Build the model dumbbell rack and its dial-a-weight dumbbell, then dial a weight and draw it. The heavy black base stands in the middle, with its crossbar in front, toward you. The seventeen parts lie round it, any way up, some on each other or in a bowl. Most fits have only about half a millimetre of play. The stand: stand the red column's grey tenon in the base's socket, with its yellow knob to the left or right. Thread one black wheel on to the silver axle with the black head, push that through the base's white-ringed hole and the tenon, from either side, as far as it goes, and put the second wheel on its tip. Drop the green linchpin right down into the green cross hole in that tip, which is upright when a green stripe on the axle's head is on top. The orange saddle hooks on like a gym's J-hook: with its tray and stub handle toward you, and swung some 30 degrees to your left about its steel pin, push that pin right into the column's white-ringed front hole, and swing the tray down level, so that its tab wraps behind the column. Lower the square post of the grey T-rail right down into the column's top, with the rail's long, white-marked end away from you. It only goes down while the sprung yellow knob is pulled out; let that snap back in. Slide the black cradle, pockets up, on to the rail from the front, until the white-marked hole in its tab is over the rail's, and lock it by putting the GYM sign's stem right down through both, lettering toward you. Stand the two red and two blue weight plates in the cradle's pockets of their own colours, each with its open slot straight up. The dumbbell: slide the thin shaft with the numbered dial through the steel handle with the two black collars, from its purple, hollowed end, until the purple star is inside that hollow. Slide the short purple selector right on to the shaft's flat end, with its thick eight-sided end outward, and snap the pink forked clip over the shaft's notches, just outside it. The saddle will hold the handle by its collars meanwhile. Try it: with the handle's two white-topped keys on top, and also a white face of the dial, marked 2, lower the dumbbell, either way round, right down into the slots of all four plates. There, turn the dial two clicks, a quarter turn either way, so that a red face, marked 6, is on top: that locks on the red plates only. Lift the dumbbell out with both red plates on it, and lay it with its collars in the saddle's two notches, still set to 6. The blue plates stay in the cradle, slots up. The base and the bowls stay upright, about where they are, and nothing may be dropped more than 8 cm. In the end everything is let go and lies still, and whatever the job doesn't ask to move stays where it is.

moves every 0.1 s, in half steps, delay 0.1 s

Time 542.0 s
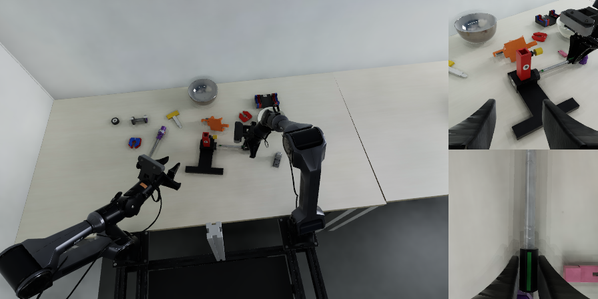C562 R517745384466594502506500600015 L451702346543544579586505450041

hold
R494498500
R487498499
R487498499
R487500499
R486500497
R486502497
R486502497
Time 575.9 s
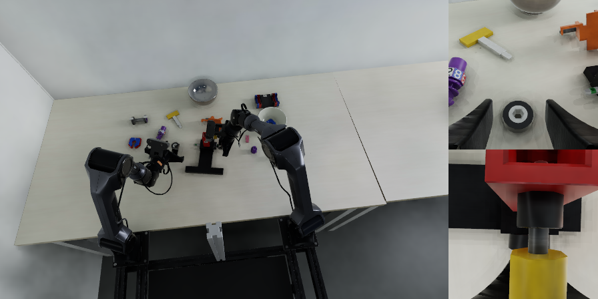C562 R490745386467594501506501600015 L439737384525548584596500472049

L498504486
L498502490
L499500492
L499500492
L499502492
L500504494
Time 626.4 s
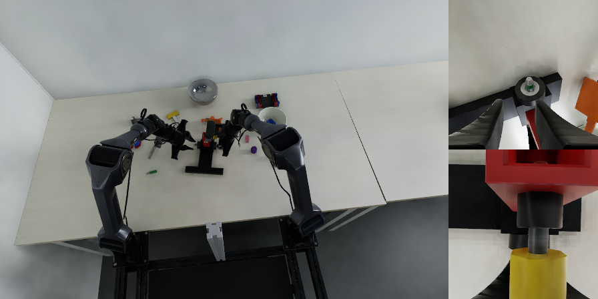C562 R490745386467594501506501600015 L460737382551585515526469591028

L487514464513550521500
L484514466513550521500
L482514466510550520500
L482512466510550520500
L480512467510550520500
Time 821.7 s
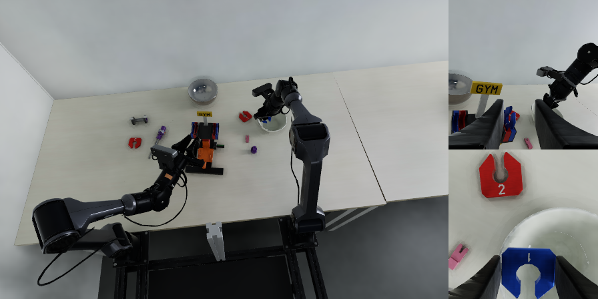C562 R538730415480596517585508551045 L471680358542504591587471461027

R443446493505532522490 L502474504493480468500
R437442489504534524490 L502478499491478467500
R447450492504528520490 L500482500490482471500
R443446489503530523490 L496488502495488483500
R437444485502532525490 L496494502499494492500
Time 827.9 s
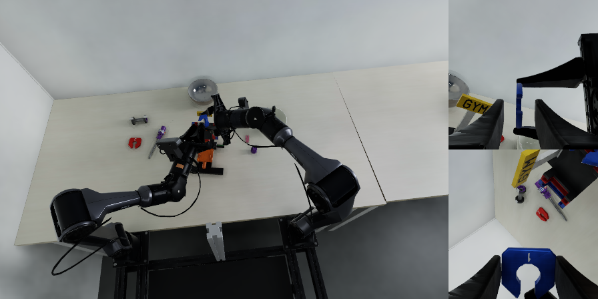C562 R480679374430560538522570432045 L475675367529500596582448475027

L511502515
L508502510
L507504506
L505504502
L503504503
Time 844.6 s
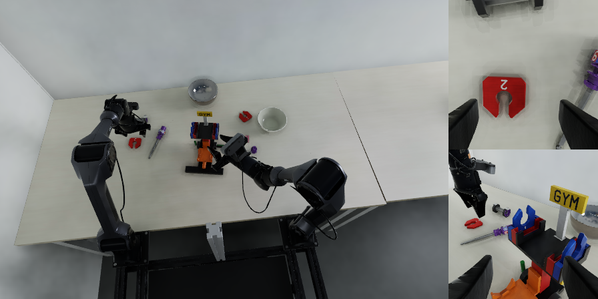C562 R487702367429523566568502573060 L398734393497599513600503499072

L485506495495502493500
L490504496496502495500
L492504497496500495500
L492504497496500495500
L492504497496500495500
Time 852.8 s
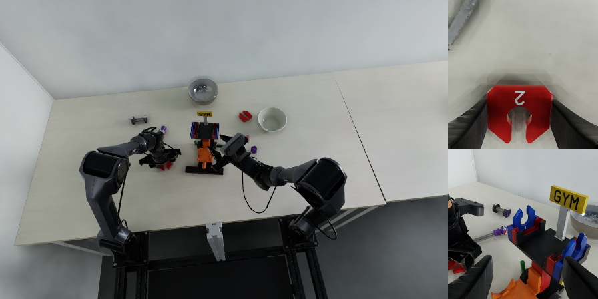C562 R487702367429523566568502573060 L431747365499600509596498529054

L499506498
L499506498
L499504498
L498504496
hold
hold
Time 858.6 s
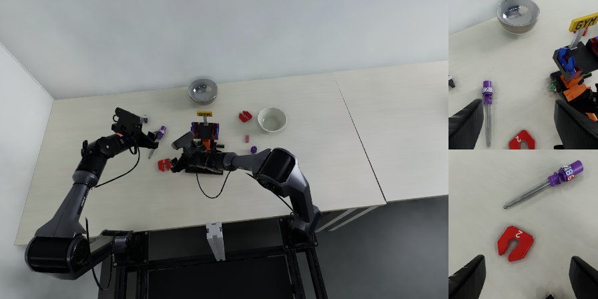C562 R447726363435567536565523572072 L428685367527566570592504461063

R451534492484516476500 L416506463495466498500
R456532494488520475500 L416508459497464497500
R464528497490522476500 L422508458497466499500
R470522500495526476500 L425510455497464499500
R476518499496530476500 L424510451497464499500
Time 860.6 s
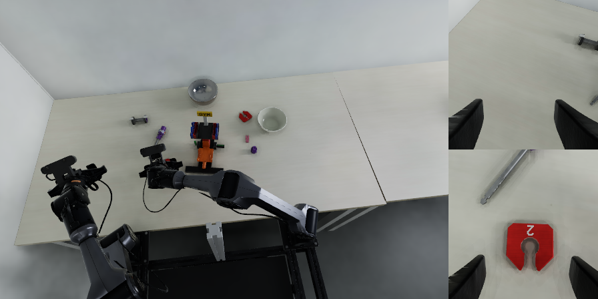C562 R432737359482583554596501530072 L379689330460566564585502552063

R502494504 L483512468500482500500
R501494502 L485514469499484498500
R501496502 L487512473501486497500
L490510476500488500500
L492510482500490500500
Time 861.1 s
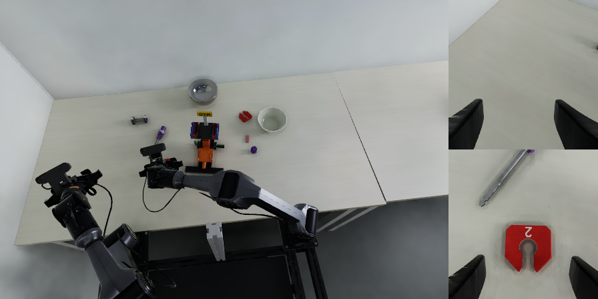C562 R432737359483582554596501529072 L376690325454566560580501560063

L495510483502490499500
L492510482500490500500
L493510483500490500500
L495508487500492500500
L497506493
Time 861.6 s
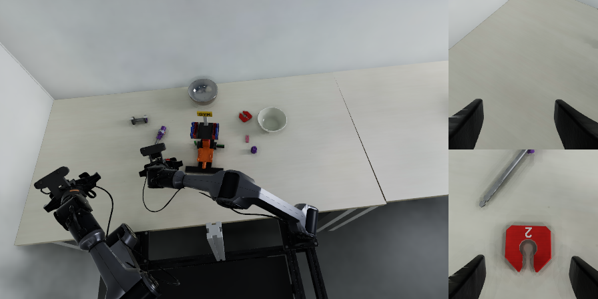C562 R432736360483582554596501529072 L375691322450565557576501565063

L498504496
L501504497
L501504497
L499504498
hold
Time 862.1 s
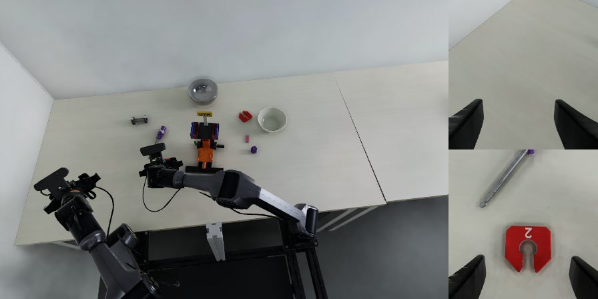C562 R432736360483582554596501529072 L375691321450565556575501566063

hold
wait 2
R499512507
R498522516
R498530520
R495538519
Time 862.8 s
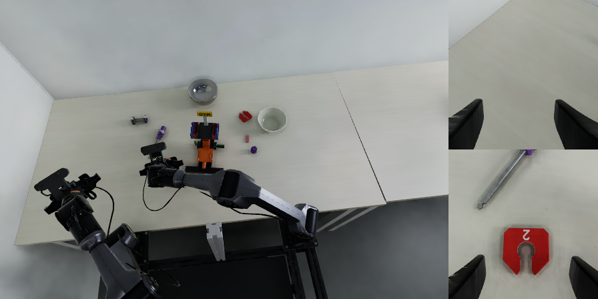C562 R433737361483582554596501528072 L375692321450566556575501566063

R492532512
R490530508
R488526507
R488526507
R489522505
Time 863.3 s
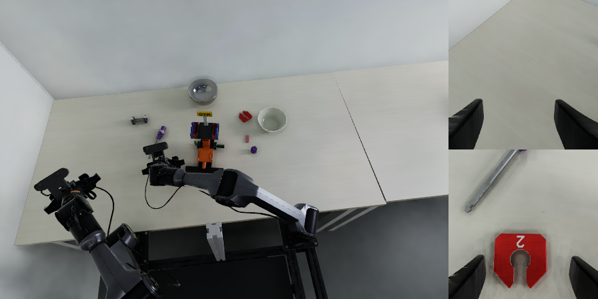C562 R433741364484582554596500528072 L375692321449565556575501566063

R489522505
R489522505
R490524506
R490524506
R491520504
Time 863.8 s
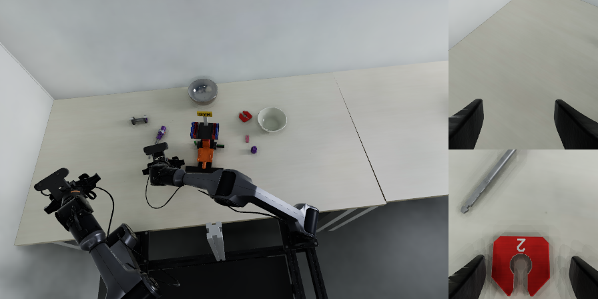C562 R433744365484582554596500528072 L375692321449565556575501566063

R492514501
R492510501
R492510501
R491510499
R491510499
R494508500
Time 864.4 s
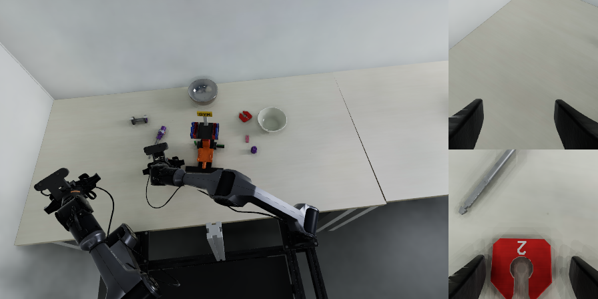C562 R432746365484582554596500528072 L375692321450565556575501566063

R496506500
hold
hold
hold
hold
R502500499502500499460
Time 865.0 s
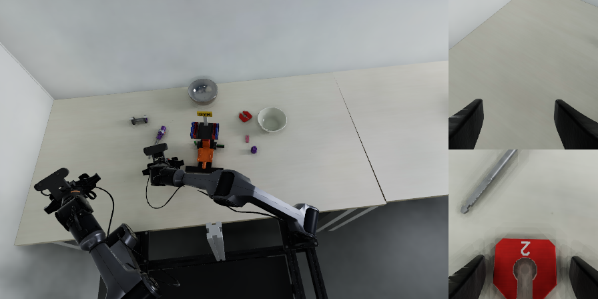C562 R432746365483582554596501529072 L375692321450565556575501566063

R502500499502500499460
R502500499500500500460
R501502497499500498460
R501502497499500498460
R501500497499500498460
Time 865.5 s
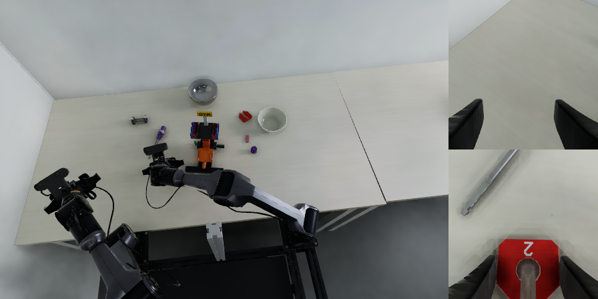C562 R432746365483582555596501528053 L375692321450565556575501566063

hold
hold
hold
hold
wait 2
R502484499
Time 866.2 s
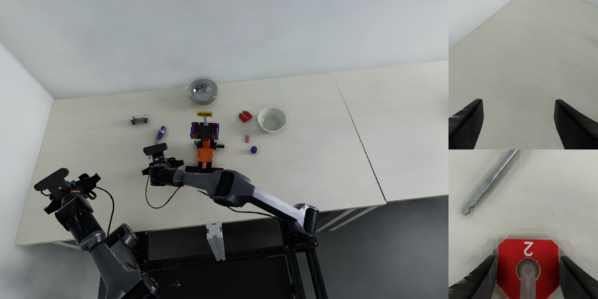C562 R431746365483582554596501528053 L375692321450565556575501566063

R502468499
R502454499
R500442500
R515428505496508506490
R534420510491514510490
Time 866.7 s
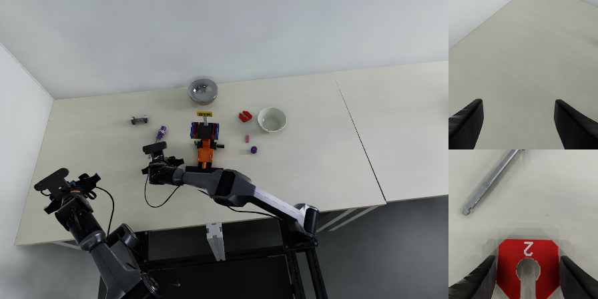C562 R432742365485583554596499528053 L375692321450565556575501566063

R554418515486520512490
R548440517489516509490
R554448515487518510490
R560448510485520511490
R568442509481524512490
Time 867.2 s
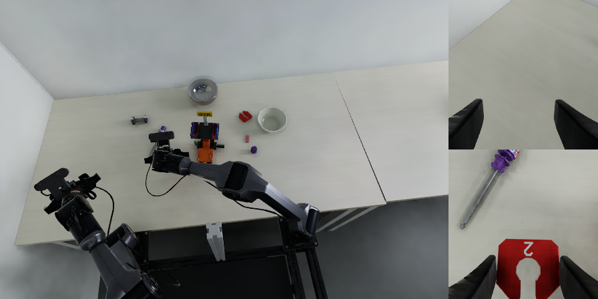C562 R442728366485587548598507517053 L375692321450565556575501566063

R549452510487518512490
R552452507486520512490
R562454503482522514490
R565452499480524515490
R572448501479528517490
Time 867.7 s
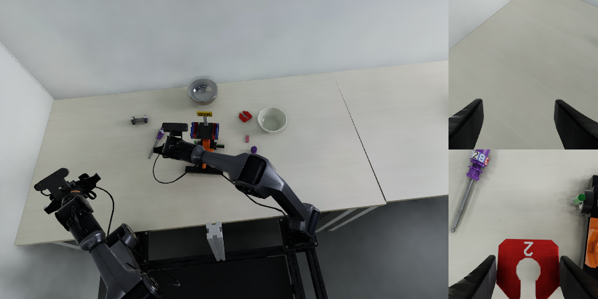C562 R453718367484591539599516502053 L375692321450565556575501566063

R575446497478530520490
R563458496481526517490
R564460493479528517490
R566460488476530521490
R566462486474532521490 L511494528499514498500
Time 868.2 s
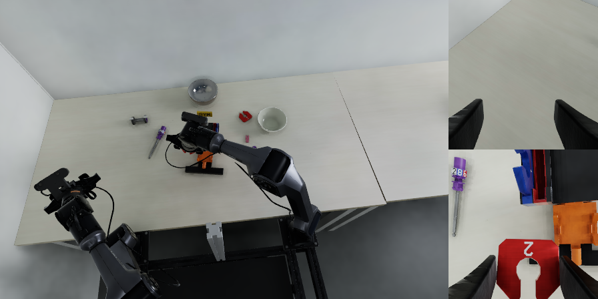C562 R464710366480593531595526484053 L375692321450565556575501566063

R560464488476530521490 L521488556497526499500
R547470489480526519490 L527482571498532501500
R541474490479524517490 L532476578501534502500
R539476489479526517490 L536476576502532504500
R537478489479526517490 L537478575502532504500
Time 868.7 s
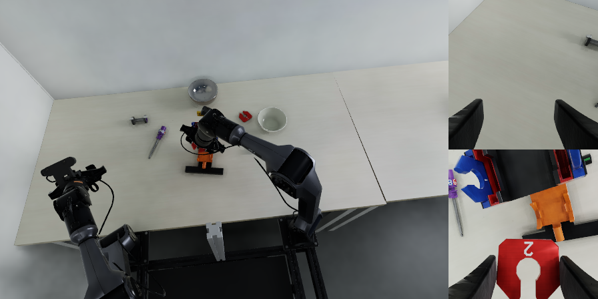C562 R475703364472594520586534461053 L381690333463567565587501549063

R532480489482526518490 L545478572502532504500
R530480490482524518490 L549478573502532504500
R527480491480524519490 L556478572502532504500
R520484496486518514490 L538482549502522504500
R516486496486518514490 L541484546502520504500
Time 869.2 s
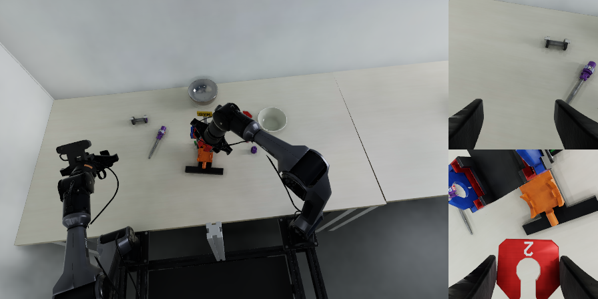C562 R480699363465593514575537445053 L390687346476566571595502530063

R516488496485520515490 L551488550502524504500
R518486497481522517490 L563486558501528502500
R516488498486518514490 L549488547501522502500
R514486498486518514490 L552488543503522503500
R513486499485520515490 L563490543503524503500
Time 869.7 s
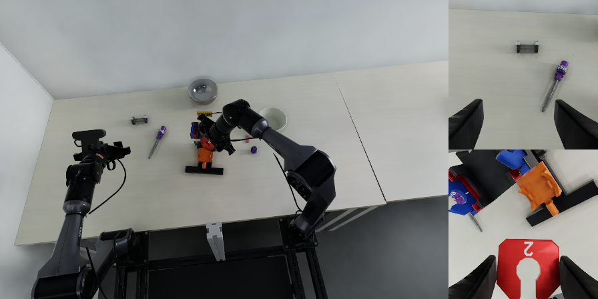C562 R482697362458590509566537434053 L400687355488566574599503514063

R512484502482522518490 L574488548503528503500
R511488500485518515490 L557488539503522501500
R510490503485518515490 L560490536503522501500
R509490505483520516490 L570492534501524502500
R509488507481522517490 L584492537503528501500
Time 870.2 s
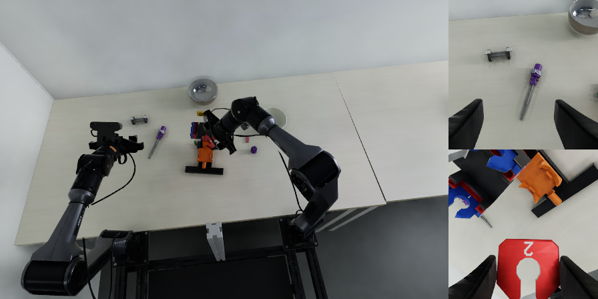C562 R483695363450587506554536424053 L413686362500566575600503497063

R509488505484518513490 L566492529503520501500
R507490506484518513490 L566494525503520501500
R506492510483520516490 L572494522503522501500
R506494515479522517490 L585494523503526503500
R505496511484518513490 L567492520503520503500
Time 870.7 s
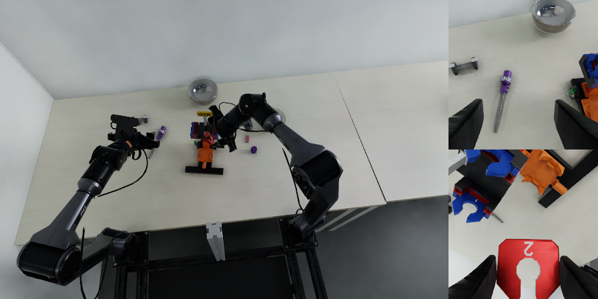C562 R484692365443582504542533415053 L428686367512566574598503481063

R503500514482518514490 L569494515503520501500
R503504518480520515490 L576494512503520501500
R505504524476522516490 L589496511503524501500
R506506519481520512490 L569496511503518501500
R505508522479518513490 L570496506504518500500
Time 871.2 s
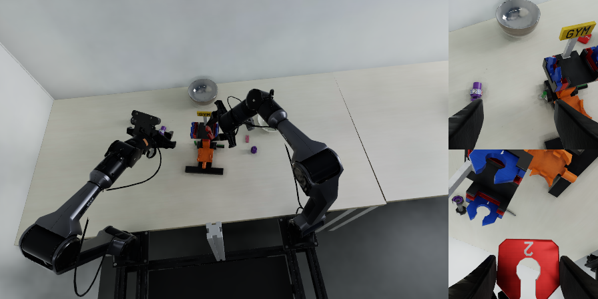C562 R485691369435576503529528408053 L444687369523566572594504466063

R504508524480520515490 L576496501504520500500
R506508530476522516490 L591496500504524500500
R505506524481518512490 L572496501502518499500
R504508526479518513490 L572498496502518499500
R504508531478520515490 L577500492502520499500
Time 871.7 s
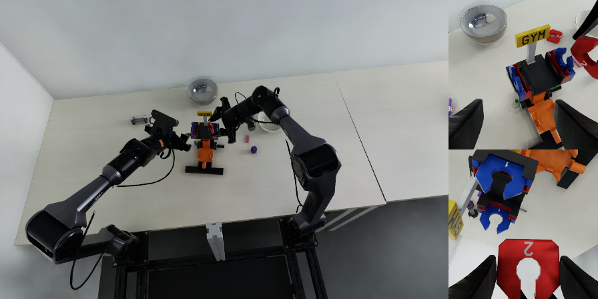C562 R486692375429571502515519403053 L459688368533565568588505452063

R507508538477522518490 L590500487504524498500
R507504532482518514490 L570498491504518500500
R507506534482518514490 L512492504503504501500
R506510536480518515490 L459488515503488501500
R509514544478520515490 L428486519503480501500
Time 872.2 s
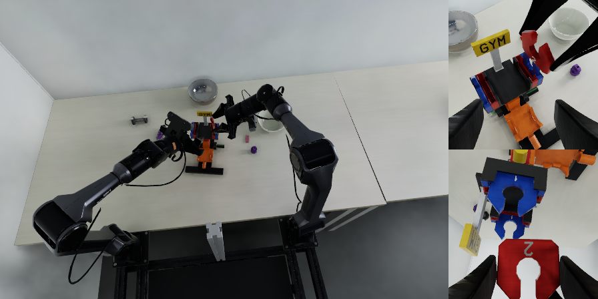C562 R487694380424565503504509401053 L469689367539565565583505445063

R508512536482518514490 L432486513501482502500
R505510522489512509490 L427492506499482503500
R500510511493508505490 L419496503497480503500
R500516504495504504490 L409498500496478502500
R500516504496504502490 L430500498496482502500
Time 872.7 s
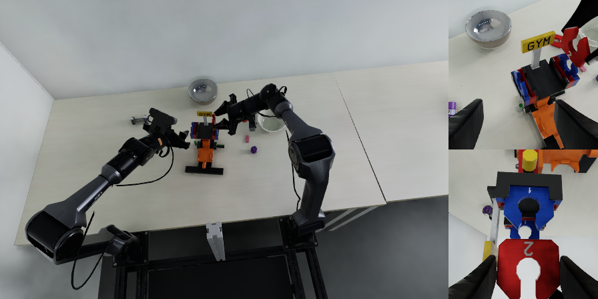C562 R487697385421561503497501400053 L454686370530564571590505457063

R502520504 L430500494496482502500
R502522504496506502490 L425498490496480502500
R501526502 L410498487496476502500
R501522502 L430500488496480502500
R502522504 L433502484496480502500
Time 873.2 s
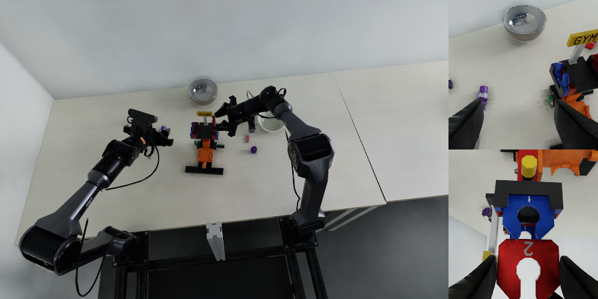C562 R487700385420561503497501400053 L438685370519564574596505471063

R502522504 L427502480496478500500
R502524504 L413502477496474500500
R501522502 L431502479496480502500
R501516502 L435504473496480502500
R501510502 L431504468496478500500
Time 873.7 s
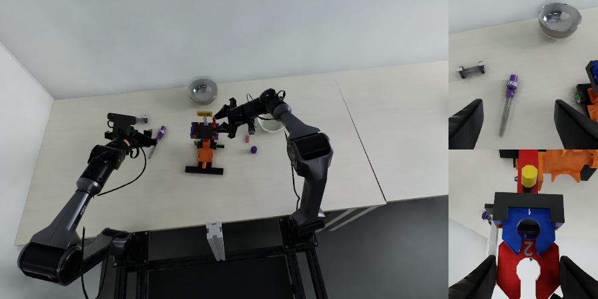C562 R487703385420560503496501400053 L422685367507564576599505487063

R501508502 L418506464496474500500
R501508502 L436504470496480500500
R501506502 L440506464496480500500
R501504502 L436506459497476499500
L426508451497472499500
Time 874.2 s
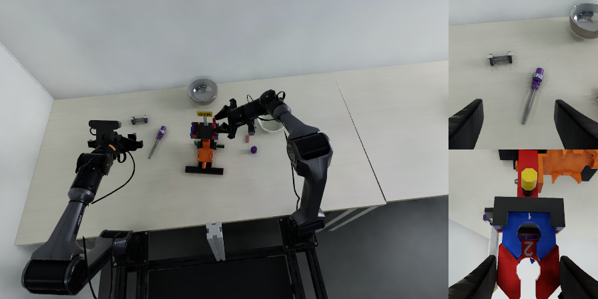C562 R487704385420560504495500400053 L408685361495565576600504503063

L443508461496478500500
L445508456496478500500
L444510447496476500500
L434512439497472497500
L452510451497478497500
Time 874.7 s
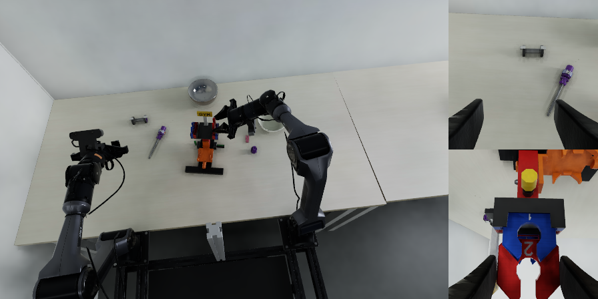C562 R487704385420560504495500400053 L396685353482565574598504520063

L457512448497478497500
L456512440497474497500
L445514430497468497500
L463512448495478498500
L469514446497478497500
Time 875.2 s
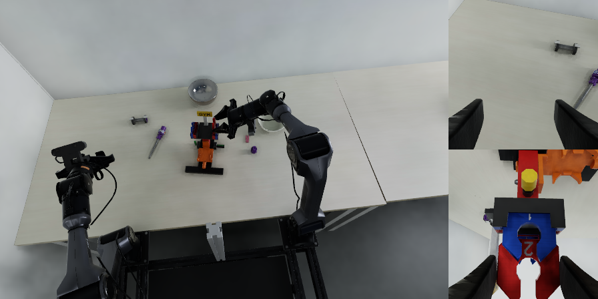C562 R487704385420560504495500400053 L385687342469565570592503538063

L470516439497476497500
L466518432497472497500
L476516447497480497500
L484514455497482497500
L490514461497484497500
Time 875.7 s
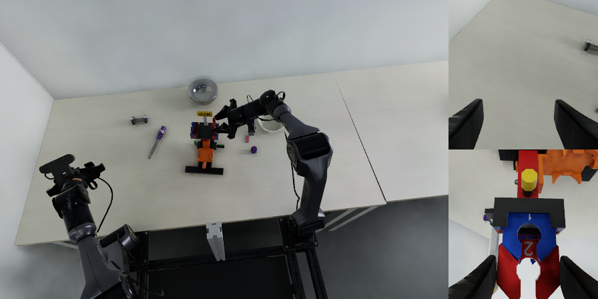C562 R487704385420560504495500400053 L378689331458565563585502553063

L491516463498484496500
L490514465497486497500
L492512469497488499500
L496512474497492499500
L497512477497492497500
